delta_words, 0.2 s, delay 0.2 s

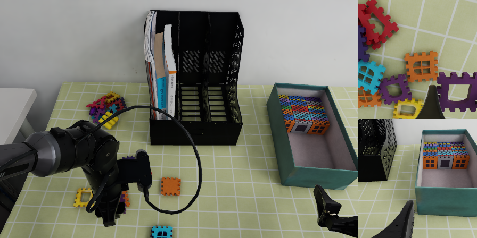R 329 478 221, -2 36 93, 100 5 0, 100. L -133 562 233, -2 100 -3, 20 -2 -98, 47. Camera 629, 1 76 65, 100 -1 0

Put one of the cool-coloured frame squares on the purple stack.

R right 0 tipaway 0 L right 63 up 6 near 32 cw 7 close 12
